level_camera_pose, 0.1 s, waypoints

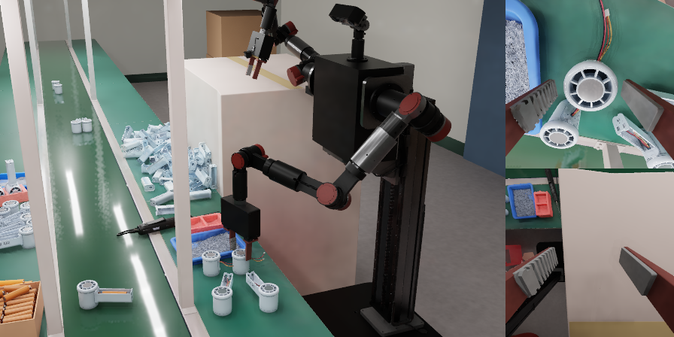R -3 420 2229, -29 95 -11, -33 1 94, 70. L -37 833 1553, 0 100 1, 61 0 -79, 70. Camera 903, 0 34 94, 100 0 0
R499605807471595489467501594070 L491708638500600501561500421070

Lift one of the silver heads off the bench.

L491711638501600500561500421070
